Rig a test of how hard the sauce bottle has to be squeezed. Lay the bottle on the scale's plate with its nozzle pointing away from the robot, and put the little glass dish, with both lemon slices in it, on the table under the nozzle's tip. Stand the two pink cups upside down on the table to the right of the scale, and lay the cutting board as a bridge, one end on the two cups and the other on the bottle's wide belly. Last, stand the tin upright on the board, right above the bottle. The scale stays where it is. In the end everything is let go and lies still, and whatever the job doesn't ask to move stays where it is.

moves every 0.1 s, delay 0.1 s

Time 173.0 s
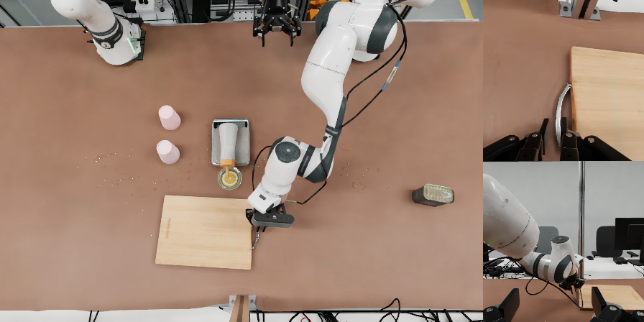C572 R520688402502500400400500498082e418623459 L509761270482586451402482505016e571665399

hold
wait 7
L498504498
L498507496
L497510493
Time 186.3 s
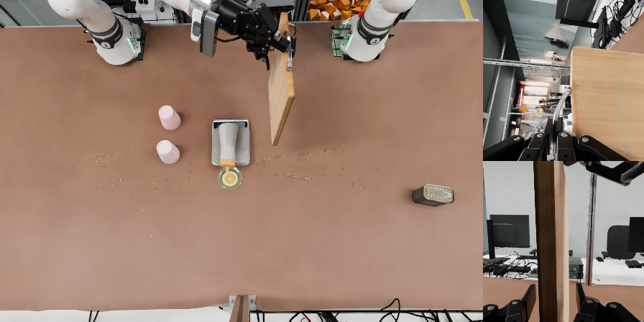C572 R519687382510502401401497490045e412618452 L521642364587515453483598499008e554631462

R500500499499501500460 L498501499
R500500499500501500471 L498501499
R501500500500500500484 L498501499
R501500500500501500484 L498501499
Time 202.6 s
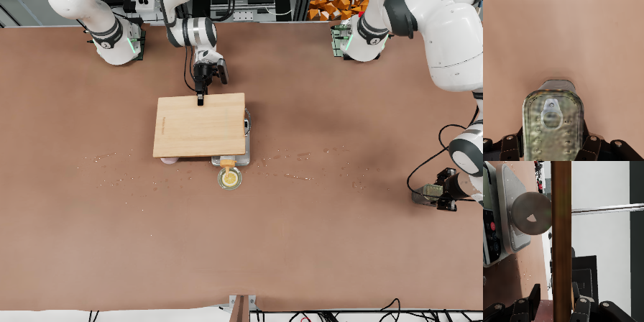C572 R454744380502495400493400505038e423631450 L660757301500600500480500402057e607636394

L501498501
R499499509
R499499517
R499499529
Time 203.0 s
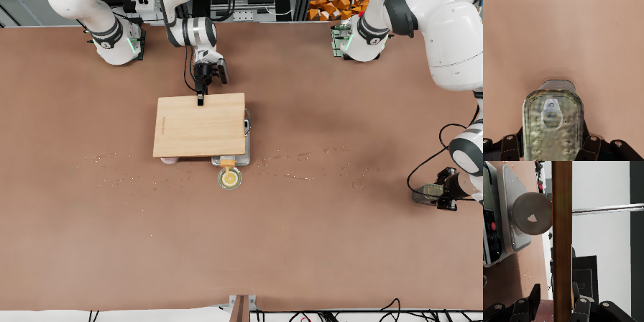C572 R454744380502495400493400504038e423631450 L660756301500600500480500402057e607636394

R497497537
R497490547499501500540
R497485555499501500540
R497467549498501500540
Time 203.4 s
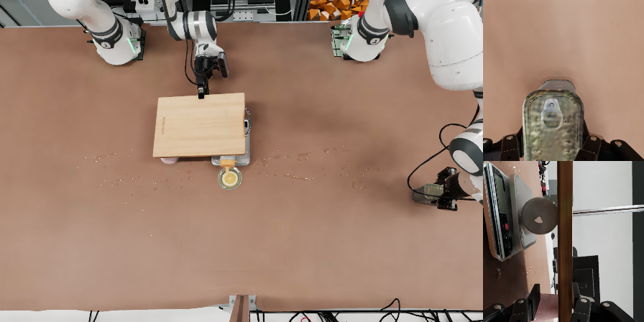C572 R454745392502497400493400502052e423630453 L660756302500600500480500402057e607636394

R497449539498501500533
R496445524498501500520
R494447513499502500507
R492460506
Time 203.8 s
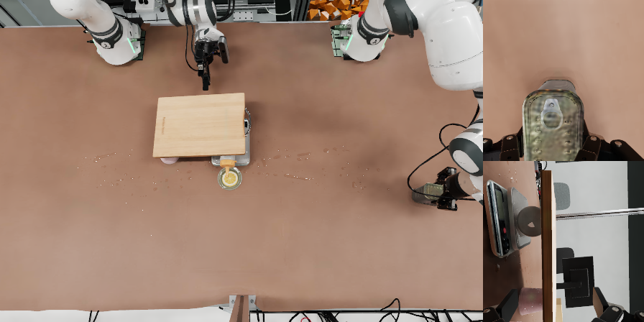C572 R455735401503496400493400504085e420626458 L660756302500600500480500402057e607636394

R491473504
R492485504
R493491504
R494493505
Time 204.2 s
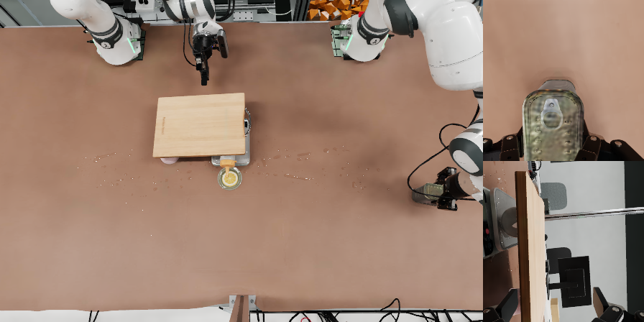C572 R454730401503495400493400505085e416621459 L660756302500600500480500402057e607636394

R495493505
R496493505
R498493504
R499494502
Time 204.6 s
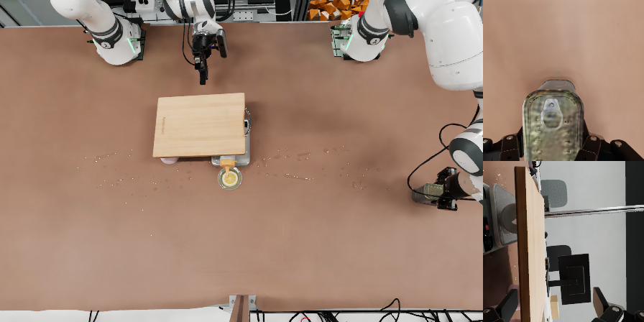C572 R453729402501495400493400505085e415620459 L660756302500600500480500402057e607636394

R499496500
hold
R499502499
R500503499
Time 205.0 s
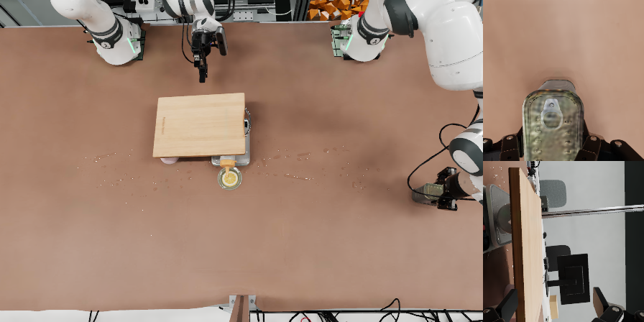C572 R453728403501495400493400505085e414619460 L660756302500600500480500402057e607636394

R501503499
R501502499
R501502499
R501502499
R501502499
R501501500
R502501500
R502501500
R502501500 L500491499
R502501500 L500482499
R502501500 L488469502500502500490
R502501500 L475459505499505501490
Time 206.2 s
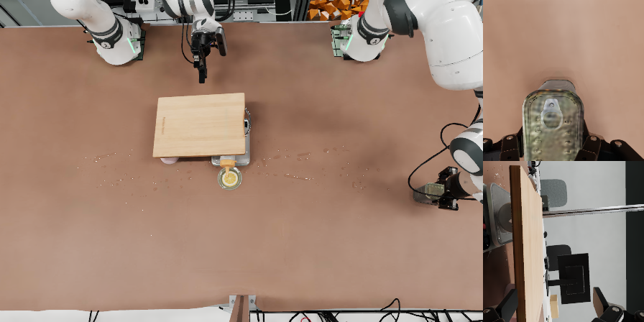C572 R453728402501495400493400505085e414619460 L661755302501600501480501402057e606635395

R502501500 L448458513499510502490
R502501500 L426463522499514502490
R502501500 L410470532499516502490
R501501500 L404476537499517502490
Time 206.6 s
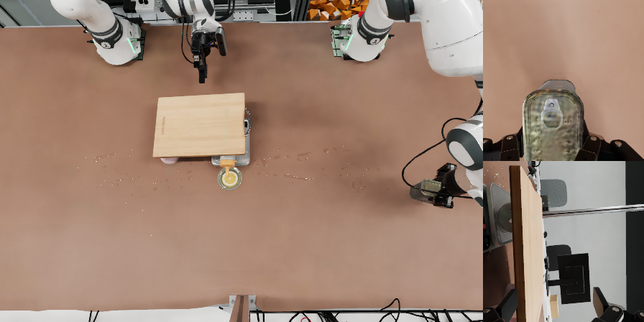C572 R453728402501495400493400505085e414619460 L649745303503600501470502405057e601628401

R501502500 L405478537499518502490
L409478536498519502490
L412477534498519502490
L413475532497519502490
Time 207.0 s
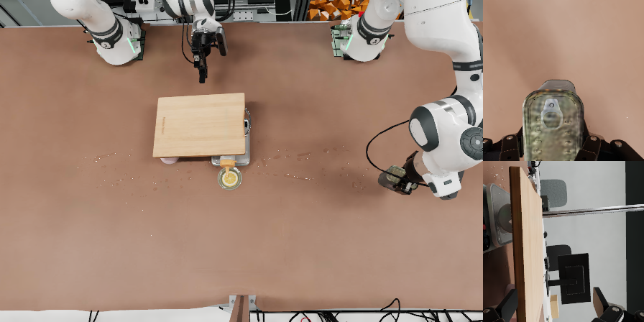C572 R453728402501495400493400504085e414619460 L620740312504600503453505412057e594619414

L413475531497519503490
L412475530497519503490
L411475529498519503490
L409475529498519503490
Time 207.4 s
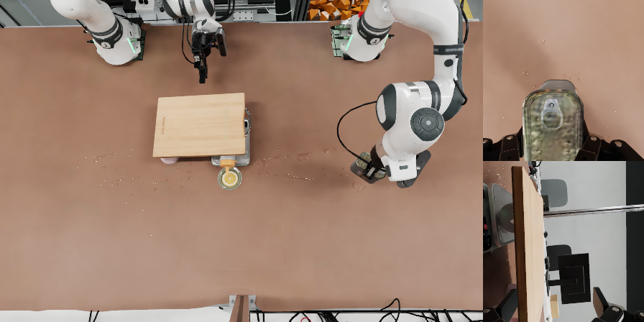C572 R453729402501496400493400504085e414620460 L592733321506600502435506424057e592612425

L408475529498519503490
L408474530499519503490
L409474530500519503490
L409472529501519503490
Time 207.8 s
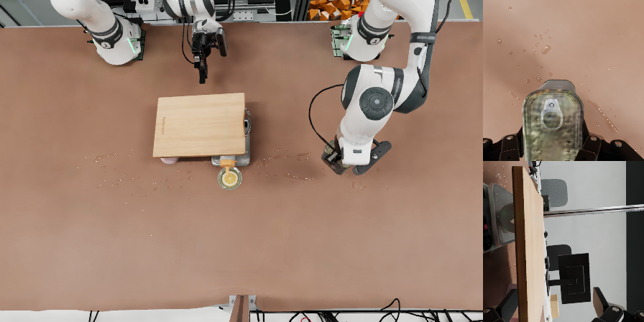C572 R453729402501496400493400504085e414620460 L568729328507600500423506436057e590609431

L409470526501519502490
L409469524501519501490
L408470523500519501490
L407472522500520500490
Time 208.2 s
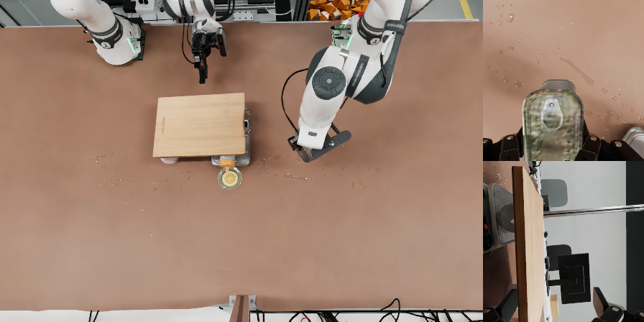C572 R453729402501495400493400505085e414620460 L539722339506600501411506455057e587609435

L407475520500520500490
L406478519500520499490
L405481517500520499490
L404482516500521498490
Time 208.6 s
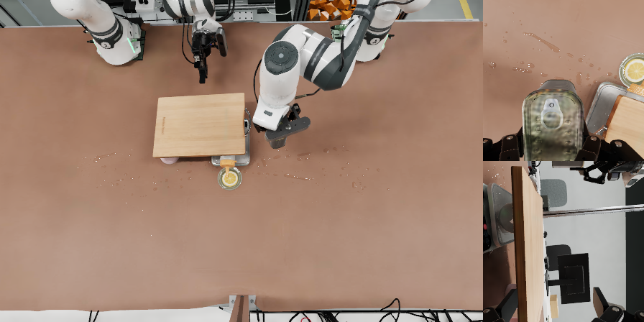C572 R453729402501495400493400505085e414620460 L514715348506600501404506471057e580612436

L406484515500521499490
L408485514501521499490
L425499508501518500490
L440512504501515500490
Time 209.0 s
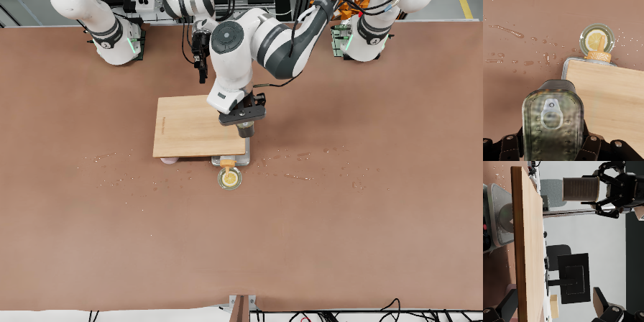C572 R453729402501495400493400505085e414620460 L490710355508600500401508487057e570620435

L460524498501511501490
L476529496502508501490
L485521495502506502490
L487509495502505504490
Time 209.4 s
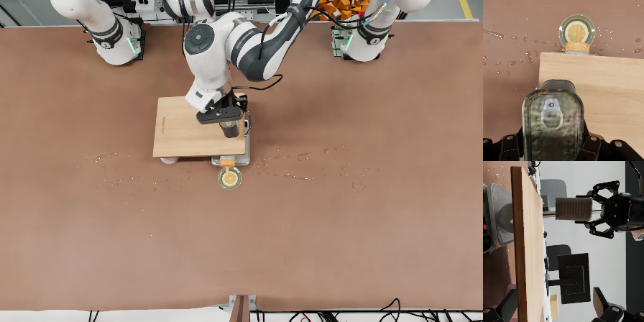C572 R453729402501495400493400505085e414620460 L483718356512599499401512493057e564627433

L486500495502505505490
L485495496502504506490
L485495497502504506490
L485496498502504505490
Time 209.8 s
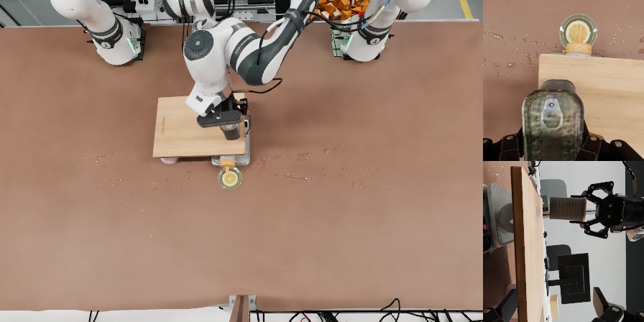C572 R453729402501495400493400505085e414620460 L483719355512599499401512493057e563629433

L487498499502504505490
L490500499502502504490
L494502500
L496502501
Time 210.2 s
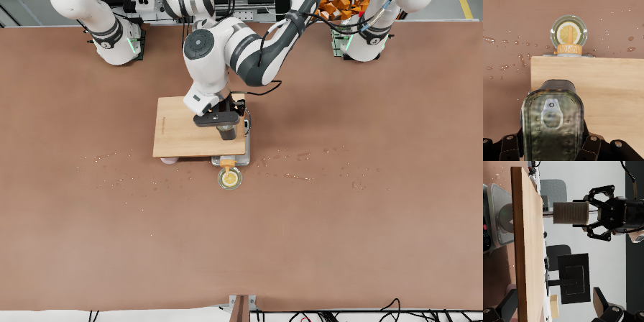C572 R453729402501495400493400505085e414620460 L480718354509600500400509497057e564629431

L497503502
L498502502
L499501501
hold
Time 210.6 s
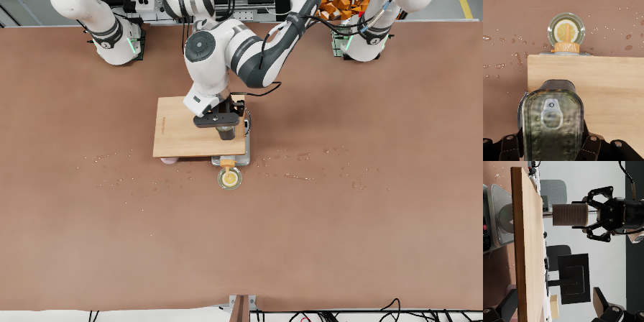C572 R453729402501495400493400505085e414620460 L480719354507600501400507497057e564629431

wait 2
L501506500
L502513501
L502517501
L503520501
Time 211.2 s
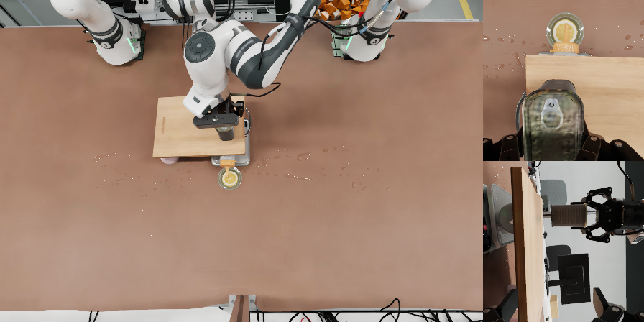C572 R453729402501495400493400505085e414620460 L479720354507600500400507497057e563630431

L503519502
L504517503
L505514504
L505513505
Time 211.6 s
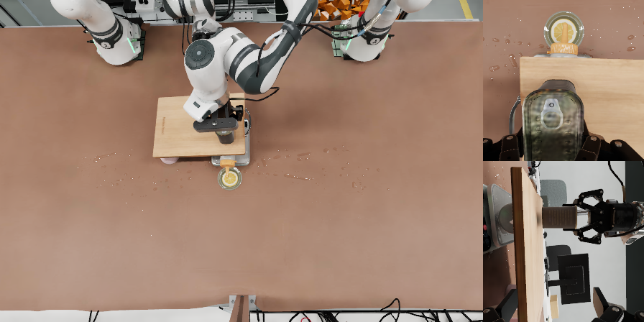C572 R453729402501495400493400505085e414620460 L479725353507600500400507497057e562632430

L505509505
L505506505
L505503505500500500522
L505502504500500500522
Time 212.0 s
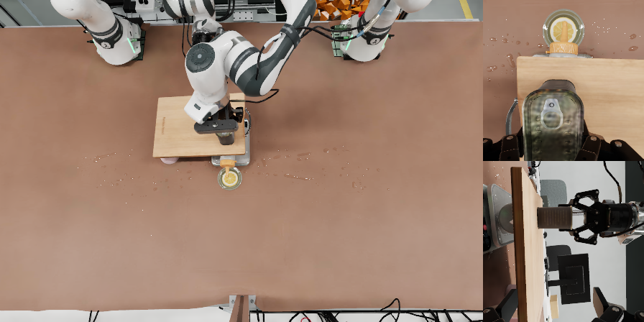C572 R453729402501495400493400505085e414620460 L479727353507600500400507497057e561632430

L505502505500500500522
L506501505501500499518
L507502506501500499505
L506501506
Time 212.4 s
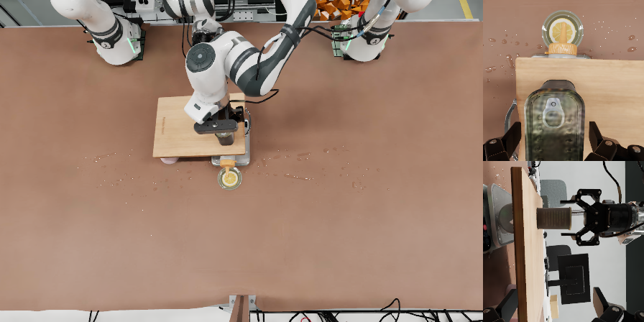C572 R453729402501495400493400505085e414620460 L479728353507600500400507497079e562632430

L505501505
L503500503
hold
hold
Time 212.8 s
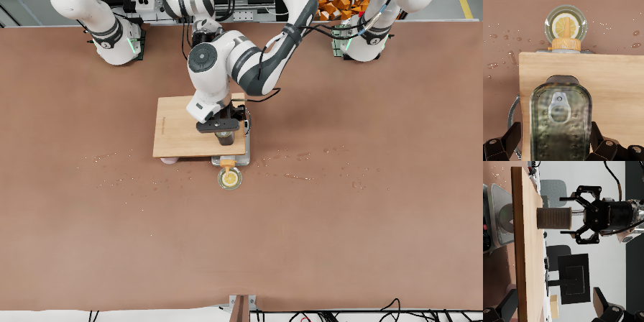C572 R453729402501495400493400505085e414620460 L480728355507600501400507497080e562631431

hold
L500500497
L500500497
L500500497
L499492497
L499483497
L498471497
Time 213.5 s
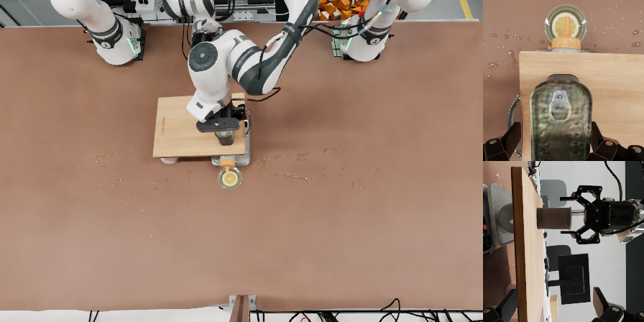C572 R453729402501495400493400505085e414620460 L480727355507600501400507497080e563630431

L498460498
L499448498
L500439498
L501434496
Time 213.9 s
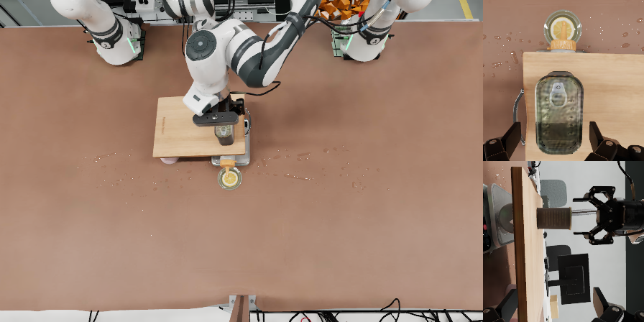C572 R453729402501495400493400505085e414620460 L478715356506600501400506498080e564628431

L502432495
L503445493499498497500
L503458493499498497500
L502477494499498497500
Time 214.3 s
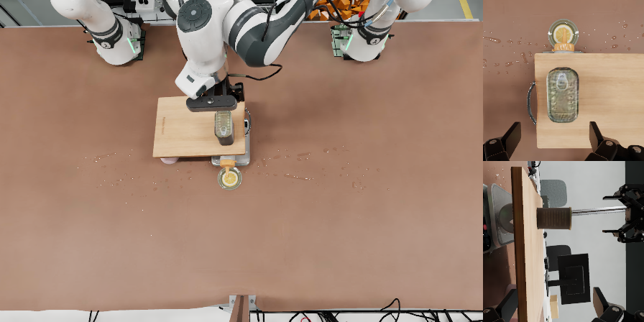C572 R453729402501495400493400505085e414620460 L478698356505600501400505499080e566626431

L502491495500497497500
L501499495500497497500
L501502495500497497500
L500502495500497498500
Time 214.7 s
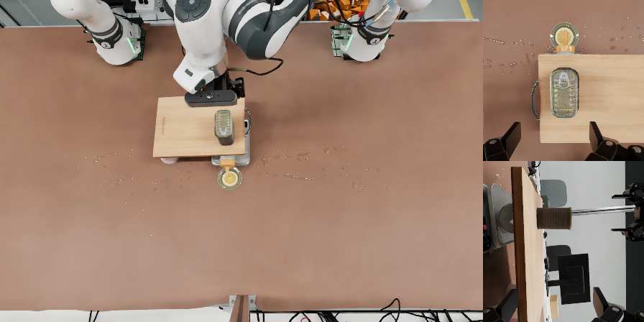C572 R453729402501495400493400505085e414620460 L479694356506600501400506499080e566626431

L500502495499497498500
L498501494
L496498495
L495495497
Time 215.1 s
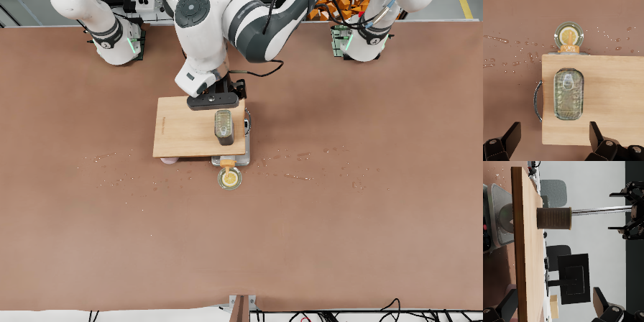C572 R453729402501495400493400505085e414620460 L480696355508600501400508497080e566627430

L495493498
L497494499
L499496500
hold
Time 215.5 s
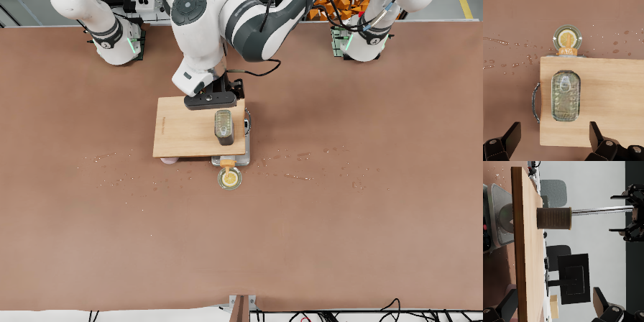C572 R453729402501495400493400505085e414620460 L478694354507600500400507496080e565628429

hold
L502502501
L501502501
L501502501
L501501501
L501501501
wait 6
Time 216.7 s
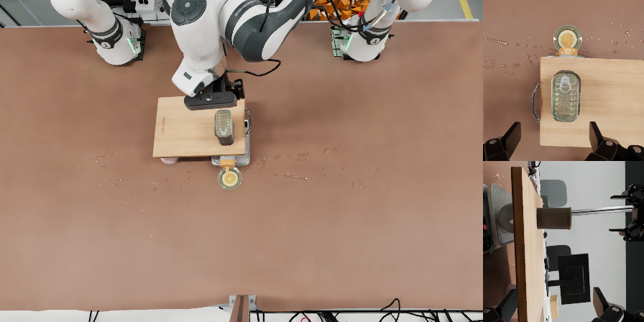C572 R453729402501495400493400505085e414620460 L479694354508600500400508496080e565628429

hold
hold
hold
hold
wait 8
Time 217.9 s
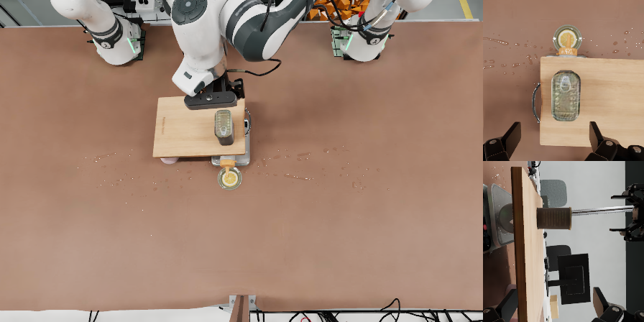C572 R453729402501495400493400505085e414620460 L479694354507600500400507496080e565628429

done
